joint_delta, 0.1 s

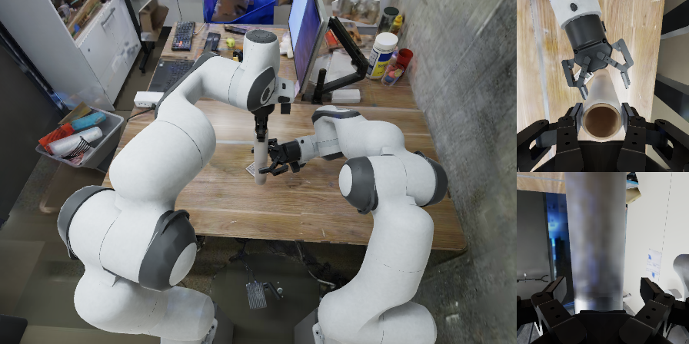R joints -4 35 11 -108 74 85 -7, 508 51 231, -34 94 0, -94 -34 0, 85. L joints -7 -2 -16 -107 0 106 22, 515 33 384, 2 0 -100, -100 -1 -2, 44. Camera -80 8 1090, 53 3 -85, 5 -100 -1

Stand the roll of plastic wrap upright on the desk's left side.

R478504482519471482514501 L506496510499494490521461
